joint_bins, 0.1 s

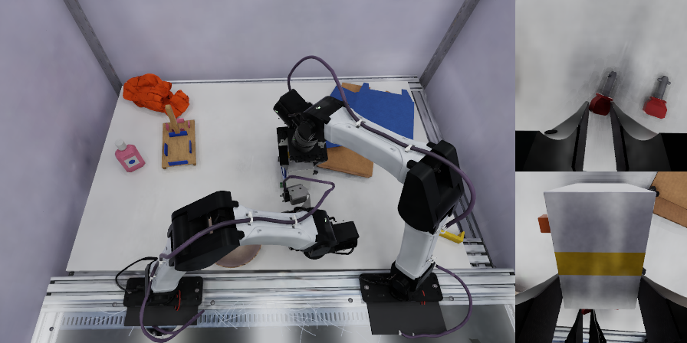R joints 40 108 94 -60 12 33, 314 -61 124, 34 3 -94, 9 -100 0, 70. L joints -80 118 82 -56 -39 -95, 145 -45 29, 61 15 -78, 26 -96 3, 22. Camera -137 47 855, 50 1 -86, -1 -100 -2

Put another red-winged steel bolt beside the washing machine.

128 128 128 128 128 128 85 128 128 128 128 128 128 0
